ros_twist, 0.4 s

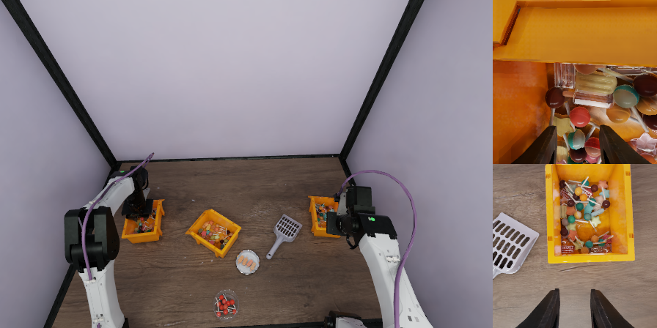R 289 -351 177, 48 -8 -87, -16 -99 0, 21. L 419 354 31, -4 16 -99, 8 -98 -16, 29. Camera -55 -30 873, 66 -5 -75, -5 -100 1

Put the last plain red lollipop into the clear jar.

right_twist: {linear: {x: 0.000, y: 0.000, z: 0.000}, angular: {x: 0.00, y: 0.00, z: 0.00}}
right_gripper: {position: 0.021}
left_twist: {linear: {x: 0.023, y: 0.004, z: 0.003}, angular: {x: 0.00, y: -0.02, z: 0.00}}
left_gripper: {position: 0.020}
